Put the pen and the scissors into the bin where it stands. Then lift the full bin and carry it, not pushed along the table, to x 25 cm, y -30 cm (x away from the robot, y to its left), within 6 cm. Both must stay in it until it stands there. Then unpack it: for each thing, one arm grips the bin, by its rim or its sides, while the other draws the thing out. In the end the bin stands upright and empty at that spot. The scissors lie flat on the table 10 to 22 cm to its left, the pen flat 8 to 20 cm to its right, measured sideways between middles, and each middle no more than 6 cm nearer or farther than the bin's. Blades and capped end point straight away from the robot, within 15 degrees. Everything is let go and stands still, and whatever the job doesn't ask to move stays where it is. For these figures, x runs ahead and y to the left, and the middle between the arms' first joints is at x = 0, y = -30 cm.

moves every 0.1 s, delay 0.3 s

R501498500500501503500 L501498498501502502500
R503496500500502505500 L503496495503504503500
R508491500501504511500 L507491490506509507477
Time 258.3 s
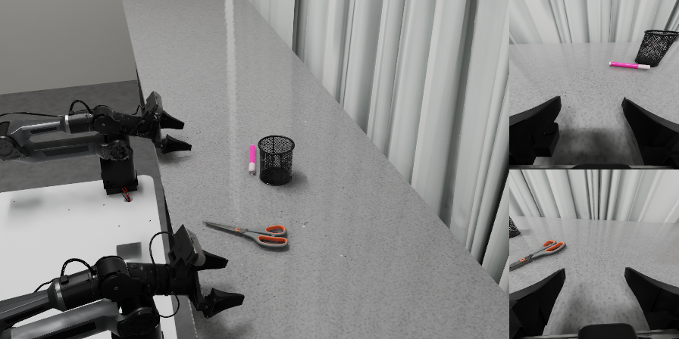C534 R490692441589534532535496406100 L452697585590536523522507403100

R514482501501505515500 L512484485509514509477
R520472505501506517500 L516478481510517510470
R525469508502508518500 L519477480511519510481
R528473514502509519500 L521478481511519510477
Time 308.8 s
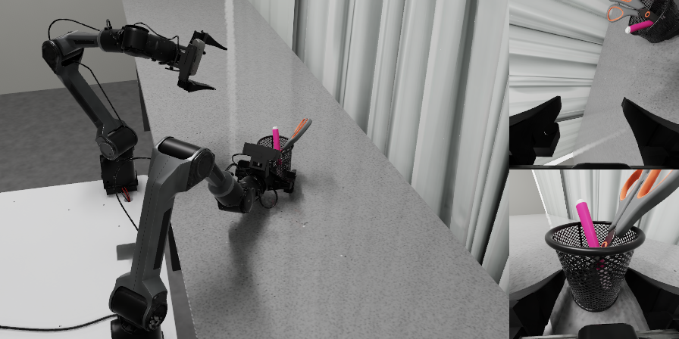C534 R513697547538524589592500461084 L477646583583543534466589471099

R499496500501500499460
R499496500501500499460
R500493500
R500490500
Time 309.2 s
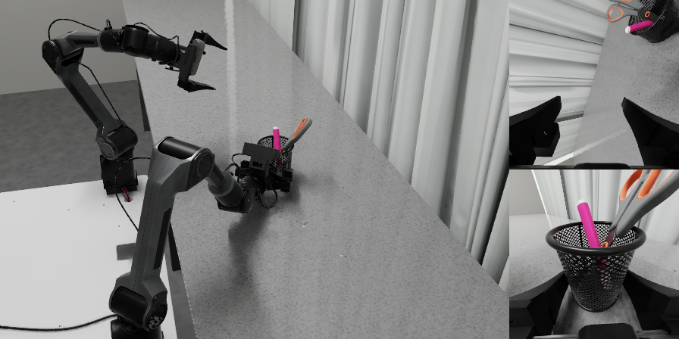C534 R513697548539524589592500460083 L477646583583543534466589471099

R500483500
R500475500
R500469500
R500465501
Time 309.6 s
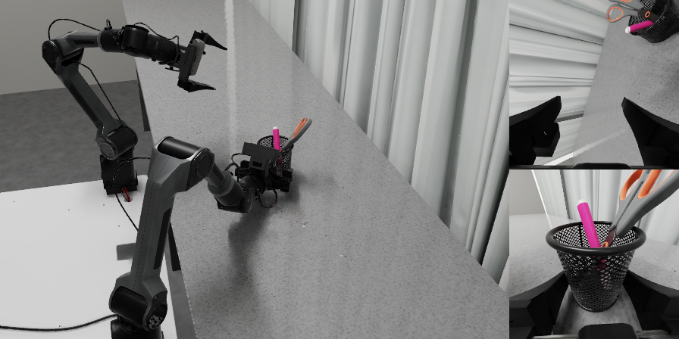C534 R513697547539525589592499460083 L477646583583543534466589471099

R500469501
R500474501
R500482501
R501487501
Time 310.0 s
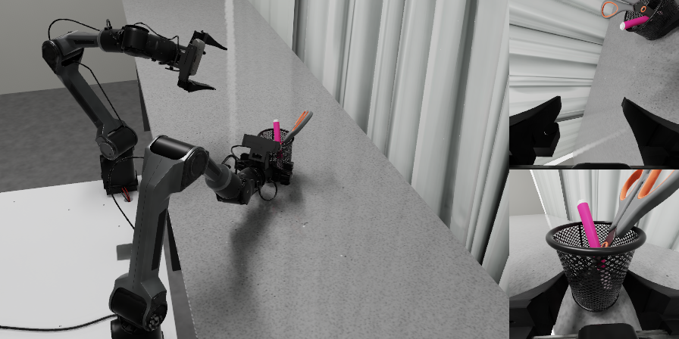C534 R513689547539525589592500460083 L477646583583543534466589471099

R501489502
R501489502
R501489502
R501489502
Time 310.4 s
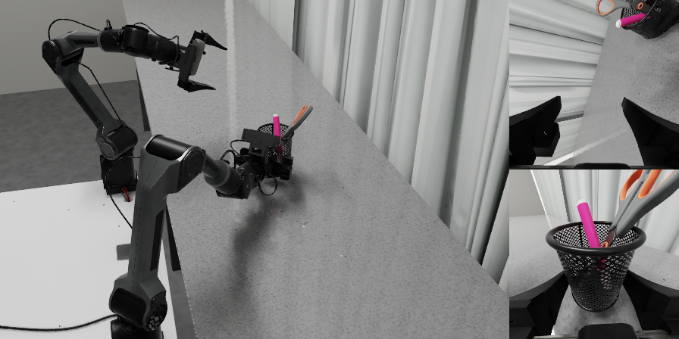C534 R512688547539525589592500460083 L477646583583543534466589471099

R501491501
R501494500
R501497500
hold
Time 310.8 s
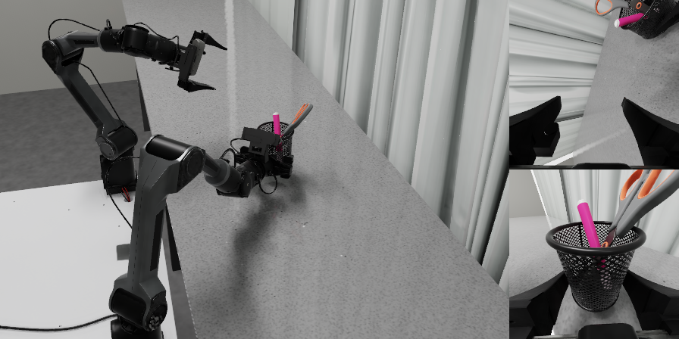C534 R513686548539524589592500460083 L477646583583543534466589471099

hold
hold
hold
R497501496 L502501497497499500500
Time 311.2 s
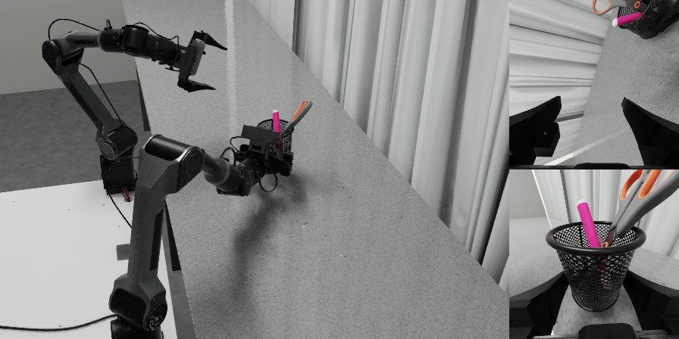C534 R512685547539523589592499460083 L477646583583544534465589471099

R493501492 L504502494495498501500
R484502483500502501490 L509505485488496502500
R476504476 L513506478483494503500
R470504471500503501490 L513507475480493504500
R468504469500503500490 L512507474480492504500
R473504473500503500490 L509506478484493504500
R473505472500503499490 L507504478484493503500
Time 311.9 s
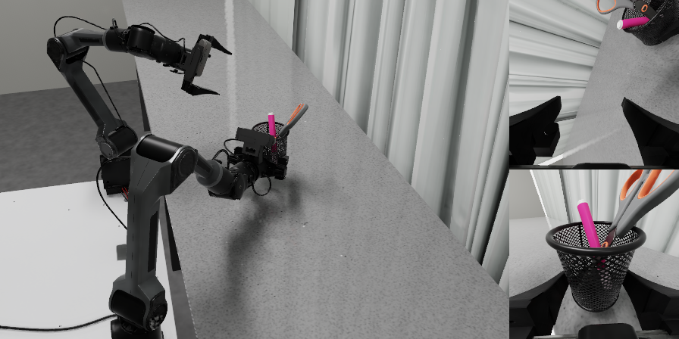C534 R507684541540524588591500458083 L481649577580551532464583458099

R472507471499503500490 L506504476483493503500
R474509473499503499490 L505503478484493503500
R474512472498503500490 L506503474482492504500
R473515470498503500490 L506503470480492504500
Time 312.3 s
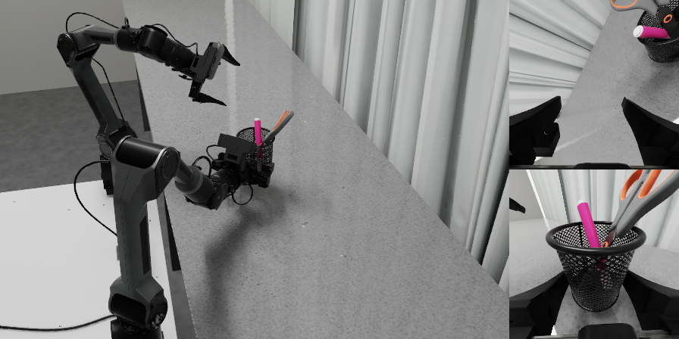C534 R497683530544522587589501454083 L486652567575561527464571440099

R480515478497502500490 L503502476485494503500
R485520483497502499490 L503502474484493503500
R487525486497501499490 L503501469481492504500
R489533489496500499490 L505501462477490505500
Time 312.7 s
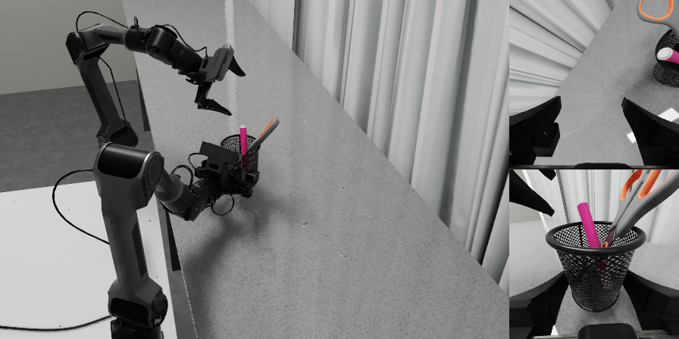C534 R490683521547522585587503451083 L489655558570568521466559426099

R492538494496499499490 L504502459476490505500
R495541498495499499490 L503501458476490505500
R495541499495498500490 L503499457476490505500
R494534500495497500490 L502497456475490505500
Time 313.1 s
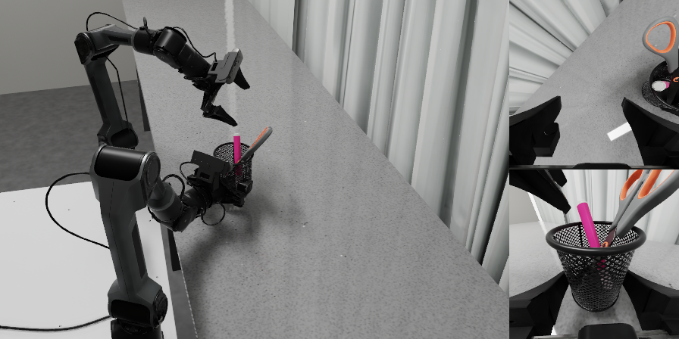C534 R488687518549520585586503449083 L492657548565574515471542414099

R493529500495497500490 L501495456475490505500
R494524499495497500490 L499493458476491505500
R494521498495498500490 L498491463479492505500
R494519498495498500490 L496490469482494504500
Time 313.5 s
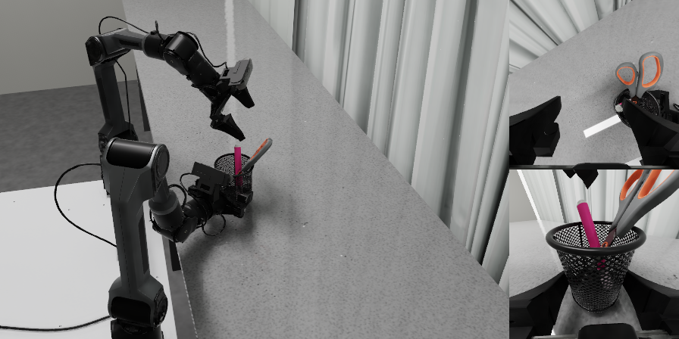C534 R488693518550520584586503449083 L496660533560580504480519404099

R494519498495498500490 L496490476485495503500
R495519498495498500490 L496491481488496502500
R495519498495498500490 L496490485489498501500
R495515498496498500490 L495489487490499500500
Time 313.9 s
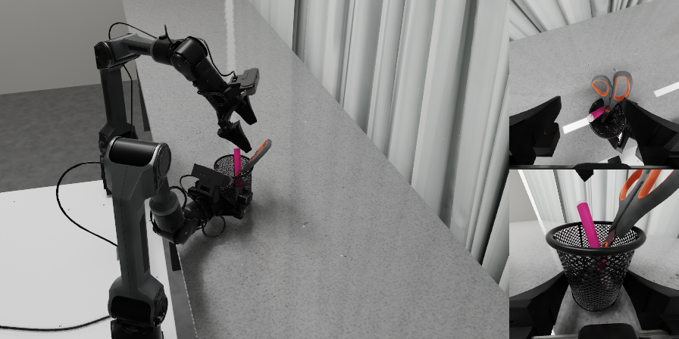C534 R488694518549520585586503449083 L498662522555583496489502401099

R496509499497499500490 L495487488491499500500
R498505500 L495484491492500499500
R499505500 L495485492493500498500
R500505499 L495486494493501498500
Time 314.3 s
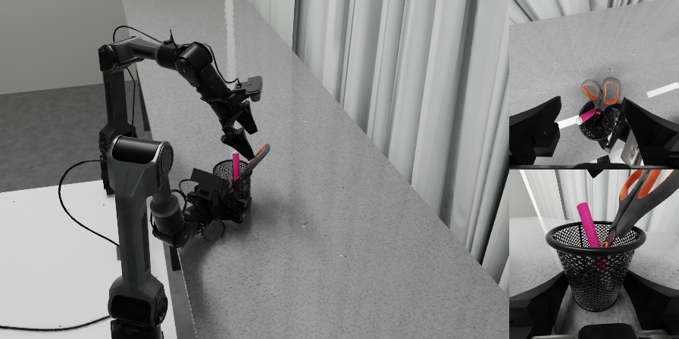C534 R487697518548522585587501450083 L500665518552585494493497400099

R500505499 L496488493493501498500
R500505499 L496487494494501498500
R500504499 L495487496495501498500
R500504499 L494485498495501498500
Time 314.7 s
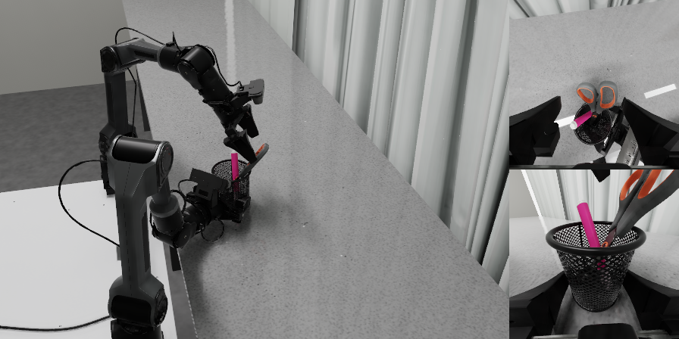C534 R487697518548522585587500451083 L500665517552585492494495400099

R500504499 L493483498495501498500
R501504499 L493482498494501498500
R500504499 L493483499495501498500
R500504499 L494483499495501498500
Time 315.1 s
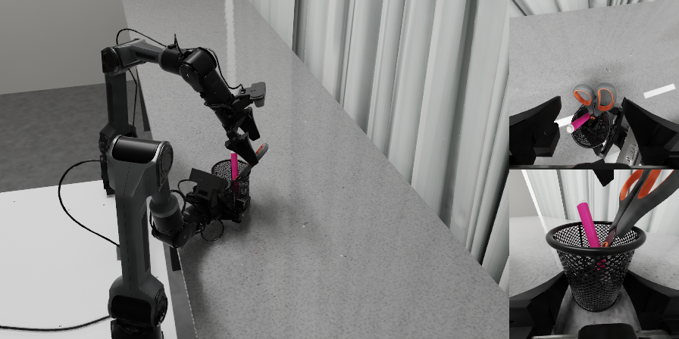C534 R487697518548522585587500450083 L501666516552585492494495400099

R500503499 L495486500496501498500
R500503499 L497491500498501498500
R500503499 L499495499
R500503499
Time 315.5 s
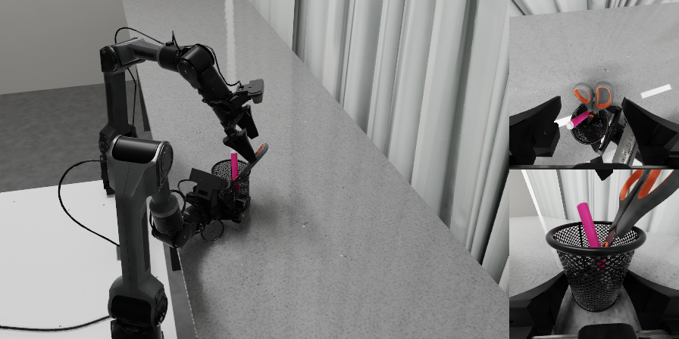C534 R487697518548522585587500450083 L499663516553584489494491401099

R500503499
R500503499
R500503499 L502503499499501500500
R500503499 L504505499498502500500
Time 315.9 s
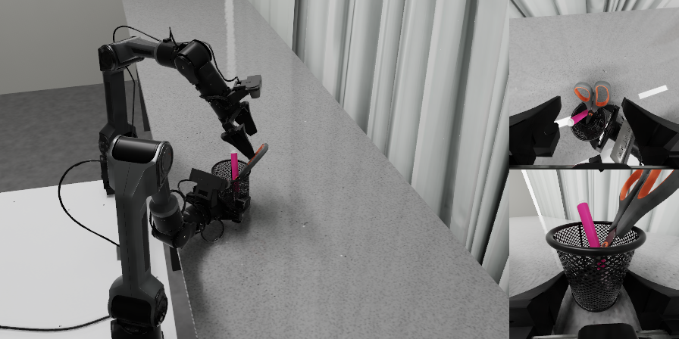C534 R487697518548522585587500450083 L499662516553584488493490401099

R500503499 L508511498497504500500
R500502500 L510517499496506500500
R500503499 L512520499494507500500
R500503499 L512520498493508500500
R500503499 L510515498494506500500
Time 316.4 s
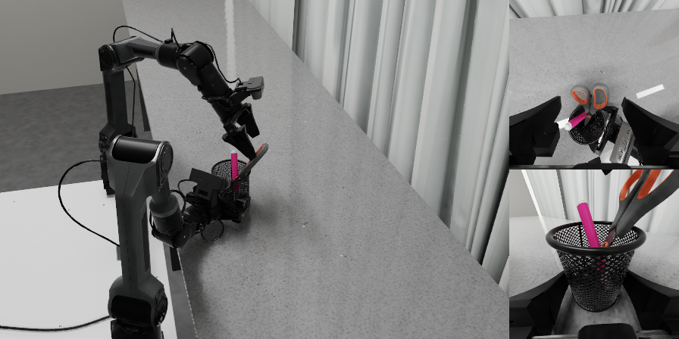C534 R487697518548522585587500450083 L501664515554583484490487401099

R500503499 L507510498495505500500
R500502499 L503506499497503500500
R500503499 L501505499
R500503500 L500504499
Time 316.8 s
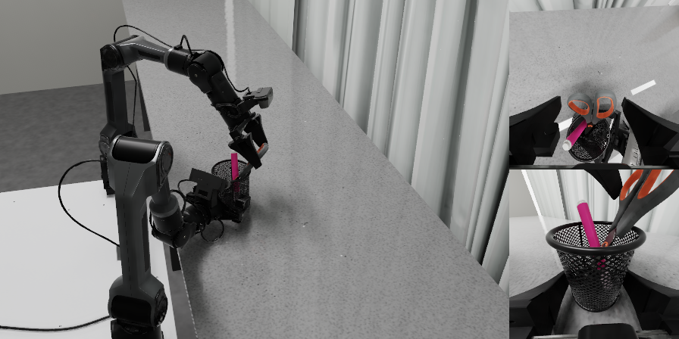C534 R487697518548522585587500450083 L504669515553581475482482403099

R500502499 L500502499
R500502499 L500502500
R500503499
R500503499
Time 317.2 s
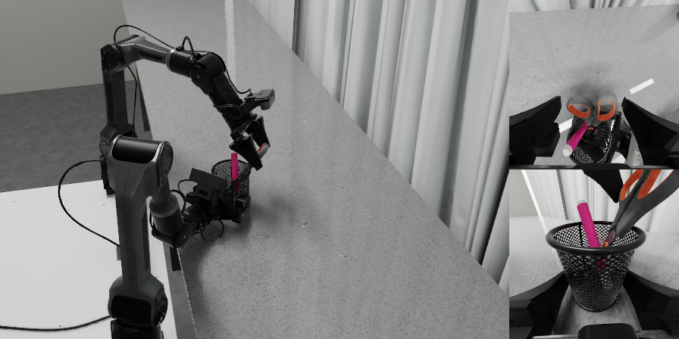C534 R487697518548522585587500450083 L505670515552581474481482404099

R500503499
R500503499
R500503499
R500503499 L500500500500500500460
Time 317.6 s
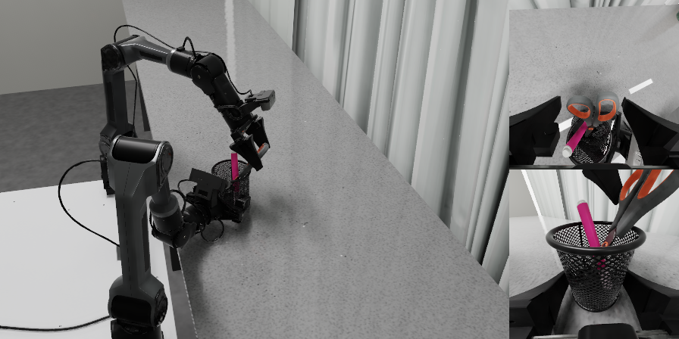C534 R487697518548522585587500450083 L505670515552581473481480404099

R500503499 L500500500500500500460
R500503499 L500500500500500500460
R500502499 L500500500500500500460
R500502499 L500500500500500500460
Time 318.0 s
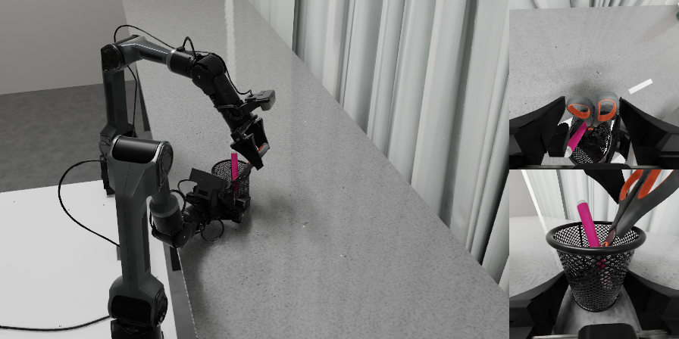C534 R487697518548522585587500450083 L505670515552581473481480404077

R500502499 L500500500500500500460
R500502499 L501495500
R500502500 L501489501499500499490
R500502499 L503477503498500497490
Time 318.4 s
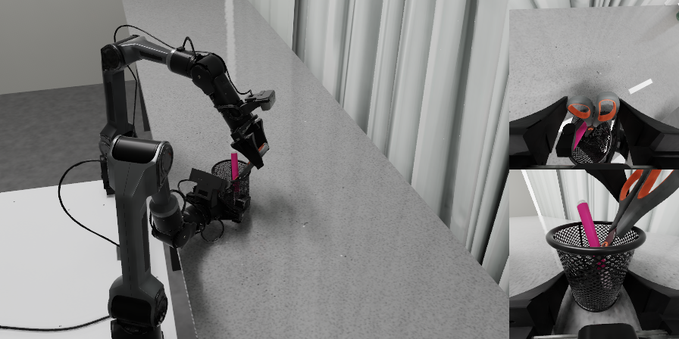C534 R487697518548522585587500450083 L505670515552581473481480404077

R500502499 L505466504497499495490
R500503499 L505456505496499494490
R500502500 L505451506496500493490
R500502499 L504450507496500493490
R500502499 L504450507496500493490
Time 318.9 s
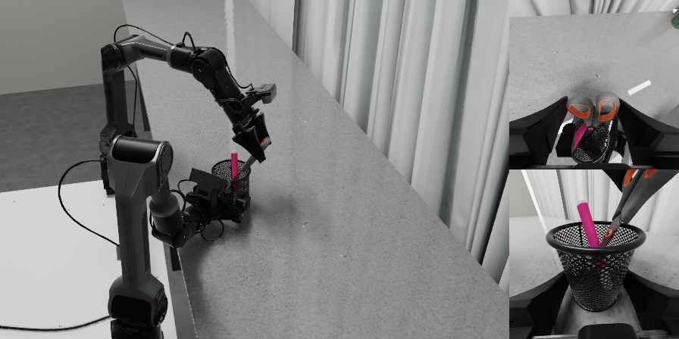C534 R487697518548522585587500450083 L507663516555579472481479404077

R500502499 L503452507496500493490
R500503499 L503453506496500493490
R500502500 L502463504497500494490
R500502499 L502473503498500496490
